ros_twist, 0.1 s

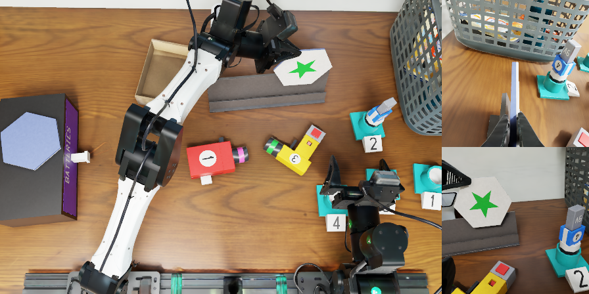R 243 -256 182, 100 -4 -8, -4 -100 -4, 98. L 505 -146 179, 5 -95 -32, -99 -10 14, 7. Camera 26 34 900, 33 -2 -94, 0 -100 2

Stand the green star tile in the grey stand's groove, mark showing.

right_twist: {linear: {x: 0.000, y: 0.000, z: 0.000}, angular: {x: 0.00, y: 0.00, z: 0.00}}
right_gripper: {position: 0.098}
left_twist: {linear: {x: 0.009, y: 0.001, z: -0.016}, angular: {x: 0.00, y: 0.00, z: 0.00}}
left_gripper: {position: 0.000}
